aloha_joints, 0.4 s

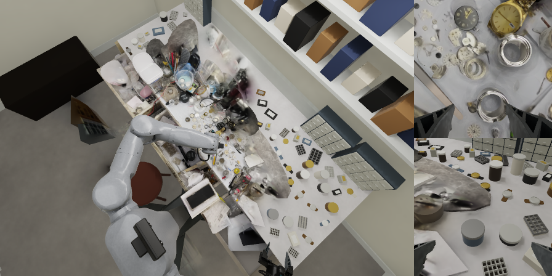R joints -13 21 -19 -112 69 -1 17, 371 -393 204, 78 32 -54, 40 -92 4, 82. L joints 21 -47 3 -87 -154 -5 73, 455 201 60, 15 14 -98, 70 -71 0, 44. Camera 262 -3 1187, 17 22 -96, 79 -61 0
[0.372, -0.828, 0.047, -1.521, -2.691, -0.090, 1.273, 0.53, -0.226, 0.372, -0.339, -1.953, 1.209, -0.009, 0.304, 0.99]

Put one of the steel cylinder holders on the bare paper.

[0.363, -0.851, 0.057, -1.507, -2.691, -0.078, 1.270, 0.54, -0.226, 0.372, -0.339, -1.953, 1.209, -0.009, 0.304, 0.99]
